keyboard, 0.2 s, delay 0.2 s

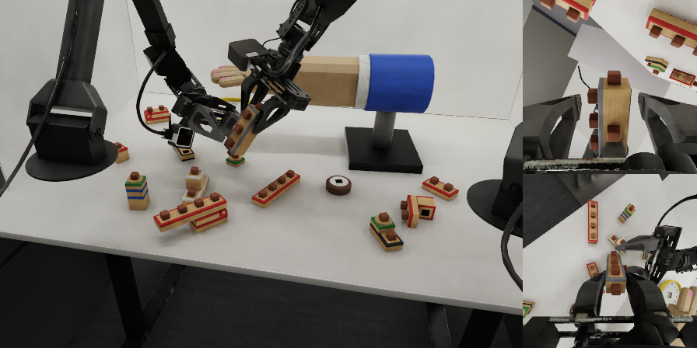R -13 308 705, -47 88 0, -56 -30 78, 31. L -59 348 715, 56 30 -77, 64 43 63, 56. Camera 476, 0 52 86, 100 0 0

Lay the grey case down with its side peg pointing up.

R> x31 L> d3 f1 s4
